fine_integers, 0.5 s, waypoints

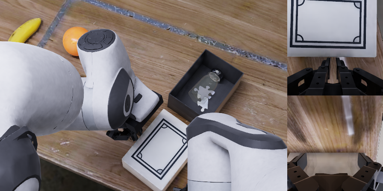R 383 10 38, 13 48 -87, -96 27 1, 85. L 426 163 57, -10 -25 -96, -97 26 3, 10. Camera 106 7 1046, 38 16 -91, 39 -92 0
38292,959,3775,-16349,21493,4386,8458,42635,16315,5671,17714,-22998,2034,1021

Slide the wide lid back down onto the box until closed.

39846,4239,4269,-16132,21161,4752,8500,42883,13331,4769,17583,-23021,2245,1034
